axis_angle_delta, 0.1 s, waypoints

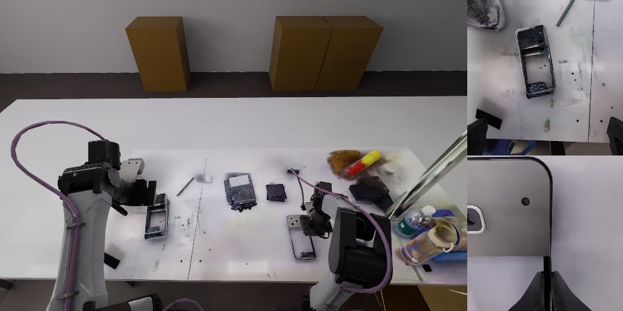R 270 -303 31, 4 -2 -100, 1 -100 2, 5. L 273 275 294, 44 1 -90, 1 -100 0, 90. Camera -88 -1 843, 69 -1 -72, -2 -100 0

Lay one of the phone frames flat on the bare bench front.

right position: -0.7 0.3 -1.8; rotation: 0.38 0.92 -0.04 2.9; gripper: 0.0
left position: 0.0 0.0 0.0
